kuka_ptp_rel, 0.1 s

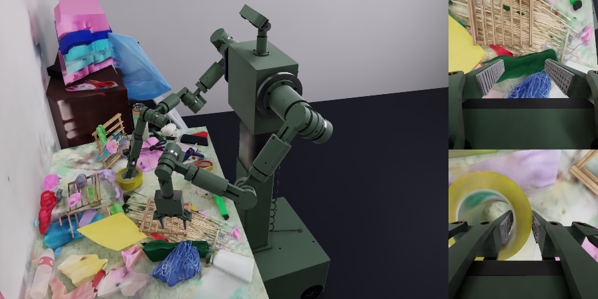R joints 141 -96 35 55 21 -82 -127, 628 -225 50, 32 -4 -95, -10 -99 1, 31. L joints -127 -86 114 -85 -37 115 79, 528 306 151, -10 -24 -96, -92 39 0, 74. Torso joints 221. Base. Head 0 52. Camera 745 1442 1288, -29 -77 -56, -94 35 0

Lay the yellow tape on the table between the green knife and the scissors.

R: PTP_REL {A1 0.22, A2 0.37, A3 0.56, A4 2.02, A5 0.38, A6 -1.70, A7 -0.15}
R: GRIP(0.0)
L: GRIP(76.0)
